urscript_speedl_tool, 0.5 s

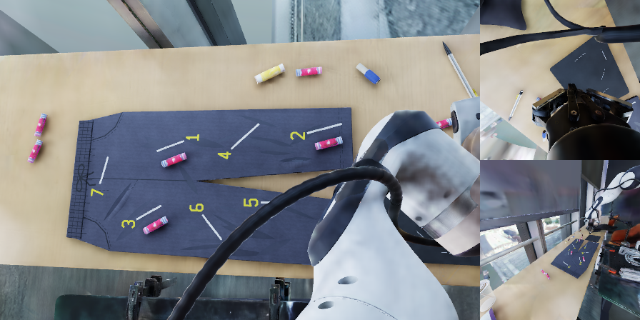R 222 799 98, 1 100 -1, -62 0 -78, 1. Camera 850, -17 97 18, 99 17 0

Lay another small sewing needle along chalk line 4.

speedl(in_tool([-0.248, 0.142, -0.020, 0.01, 0.00, 1.36]), a=5)
rq_move(254)
